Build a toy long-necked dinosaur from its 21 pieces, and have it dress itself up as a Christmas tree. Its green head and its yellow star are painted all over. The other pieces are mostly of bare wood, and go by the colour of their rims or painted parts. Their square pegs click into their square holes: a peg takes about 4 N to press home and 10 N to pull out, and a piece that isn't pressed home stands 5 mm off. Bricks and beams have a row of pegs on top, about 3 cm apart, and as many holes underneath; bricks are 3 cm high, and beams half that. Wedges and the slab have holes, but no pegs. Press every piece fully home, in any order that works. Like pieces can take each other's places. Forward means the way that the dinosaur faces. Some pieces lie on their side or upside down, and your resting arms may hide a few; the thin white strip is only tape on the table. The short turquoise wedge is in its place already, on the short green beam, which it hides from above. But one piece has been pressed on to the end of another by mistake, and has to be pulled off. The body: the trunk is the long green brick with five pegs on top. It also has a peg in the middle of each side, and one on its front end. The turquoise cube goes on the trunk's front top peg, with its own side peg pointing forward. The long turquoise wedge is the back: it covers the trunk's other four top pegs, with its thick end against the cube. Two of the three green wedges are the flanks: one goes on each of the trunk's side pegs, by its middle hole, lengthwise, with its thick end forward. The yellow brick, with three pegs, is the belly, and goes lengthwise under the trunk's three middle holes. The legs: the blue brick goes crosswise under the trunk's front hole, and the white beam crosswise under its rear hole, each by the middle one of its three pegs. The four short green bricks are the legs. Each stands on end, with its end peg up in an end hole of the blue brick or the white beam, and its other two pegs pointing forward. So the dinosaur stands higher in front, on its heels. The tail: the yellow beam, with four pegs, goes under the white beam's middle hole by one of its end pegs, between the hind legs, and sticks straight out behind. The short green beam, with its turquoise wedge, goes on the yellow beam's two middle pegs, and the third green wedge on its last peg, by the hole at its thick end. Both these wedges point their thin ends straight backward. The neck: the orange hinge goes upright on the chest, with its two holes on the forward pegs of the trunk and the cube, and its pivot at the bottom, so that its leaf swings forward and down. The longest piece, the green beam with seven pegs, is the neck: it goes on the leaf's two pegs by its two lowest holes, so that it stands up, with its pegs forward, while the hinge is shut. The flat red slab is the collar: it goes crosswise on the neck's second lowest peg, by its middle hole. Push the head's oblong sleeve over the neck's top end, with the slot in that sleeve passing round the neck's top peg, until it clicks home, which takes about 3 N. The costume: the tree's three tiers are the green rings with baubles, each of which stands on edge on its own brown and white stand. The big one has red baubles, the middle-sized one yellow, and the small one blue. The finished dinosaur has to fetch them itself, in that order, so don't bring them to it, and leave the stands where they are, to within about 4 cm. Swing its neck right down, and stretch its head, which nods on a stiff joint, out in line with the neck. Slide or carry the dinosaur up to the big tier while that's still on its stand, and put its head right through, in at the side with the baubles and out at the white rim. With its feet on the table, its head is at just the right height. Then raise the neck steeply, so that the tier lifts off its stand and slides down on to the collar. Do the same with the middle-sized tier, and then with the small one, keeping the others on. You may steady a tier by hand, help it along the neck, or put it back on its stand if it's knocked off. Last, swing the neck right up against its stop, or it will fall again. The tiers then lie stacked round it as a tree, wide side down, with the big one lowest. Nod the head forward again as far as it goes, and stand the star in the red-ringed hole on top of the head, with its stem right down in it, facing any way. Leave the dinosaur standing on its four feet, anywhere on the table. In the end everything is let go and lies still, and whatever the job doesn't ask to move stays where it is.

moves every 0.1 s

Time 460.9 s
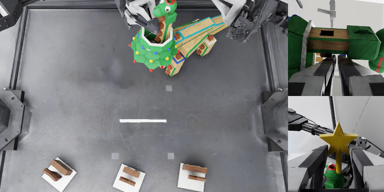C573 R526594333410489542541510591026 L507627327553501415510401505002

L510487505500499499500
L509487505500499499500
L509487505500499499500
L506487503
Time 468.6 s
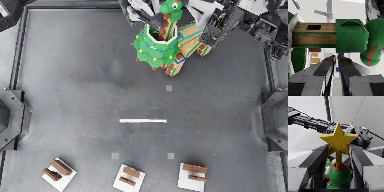C573 R517604337412489546545509589026 L509623327554500416511401507002

R499506500
R499506500
R499506500
R499505500
R498506500
R499505500
R500500500500500500490
R500500500
hold
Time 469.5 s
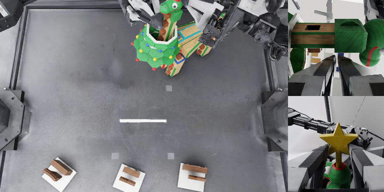C573 R517604337412488546545509589026 L509623327554500416511401507002

hold
R500501500500500500523
R500500501499500500523
R500500501499500500519
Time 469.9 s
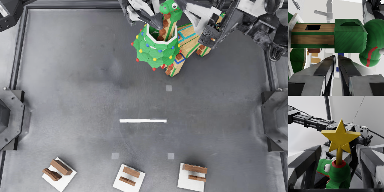C573 R516605337412489545545509589045 L509623327554500416511401507002

R501497501
R501497501
R501497501
R501496501
R501496500
R501498500
R513498494
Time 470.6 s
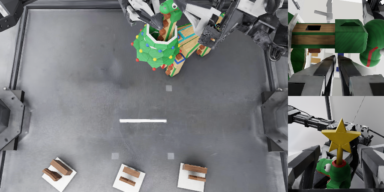C573 R517605336412489545544509589047 L509623327554500416511401507002

R524500489
R534503484
R537506482
R527507487
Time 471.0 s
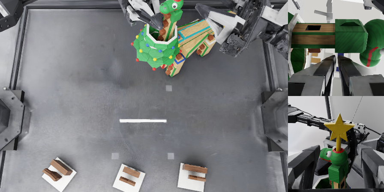C573 R528604331412487546545510589047 L509623327554500416511401507002

R520508490 L491500505
R516508490 L482499509
R510507492 L471498509
R504507495 L466493506
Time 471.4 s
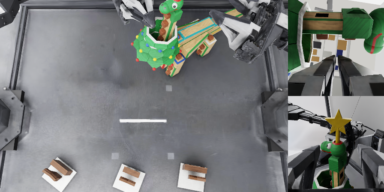C573 R533605329412487546545510589047 L503625329553500415512401508002

R500507498 L474491501
R499507499 L478491496
R498505499 L479493493
R498506500 L480493493
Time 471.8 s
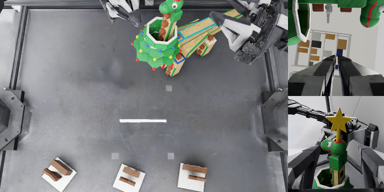C573 R534605328412487546545509589047 L496623329553500415512401508002

R499505499 L482494496
R499504500 L485495497
R499502499 L490496497
R499502499 L491496498
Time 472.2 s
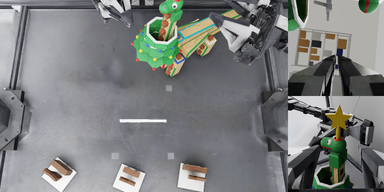C573 R533606328412488546545509589047 L493622328553500415511401507002

L489496498
L488495497
L488495498
L490496498
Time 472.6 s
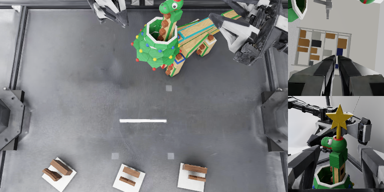C573 R533606328412488546545509589047 L490621327553500415511401507002

L493497498
L496498499
L497499499
L497499499
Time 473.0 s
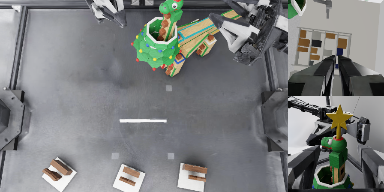C573 R533606328412488546545509589047 L489621327553500416511401507002

L497498499
L498499500
hold
hold
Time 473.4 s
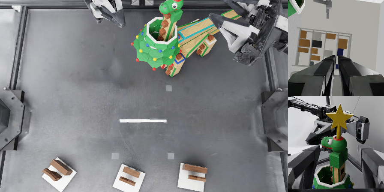C573 R533606328412488545545509589047 L488620327554500416511401507002

hold
hold
L500500500500500500540
L500500500500500501540
L500500500500500500529
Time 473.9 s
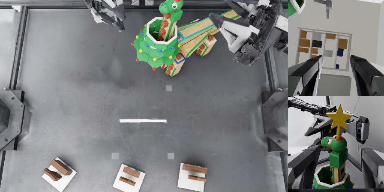C573 R533606328412488545545509589047 L488620327554500416511401507039

L500500500500500500510
hold
hold
hold
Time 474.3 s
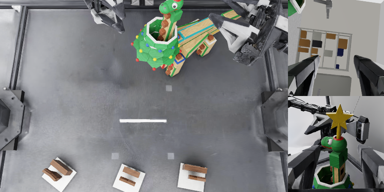C573 R533606328412489545545509589047 L488620327554500416511401507045

hold
hold
hold
hold
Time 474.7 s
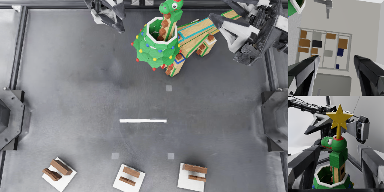C573 R533606328412489545545509589047 L488620327554500416511401507045

hold
hold
hold
hold
